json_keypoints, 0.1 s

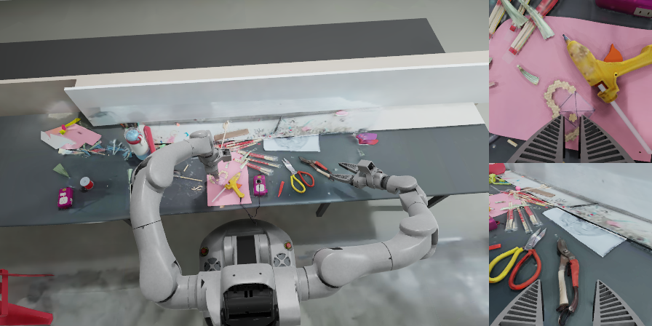R 527 -465 86, 58 55 -60, 69 -72 1, 69. L 561 114 54, 2 -7 -100, -99 -15 -1, 19. Camera -81 0 1358, 47 -2 -88, -7 -100 -2
{"right": {"points": [457.3, -531.2, 158.6, 496.2, -433.1, 86.2, 557.7, -497.5, 86.7]}, "left": {"points": [559.1, 122.2, 173.7, 542.1, 110.7, 53.9, 580.4, 116.7, 54.1]}}

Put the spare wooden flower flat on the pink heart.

{"right": {"points": [457.2, -530.9, 158.6, 495.8, -432.4, 86.2, 558.0, -497.6, 86.8]}, "left": {"points": [557.8, 129.2, 175.1, 541.6, 117.0, 55.4, 578.7, 124.4, 55.5]}}
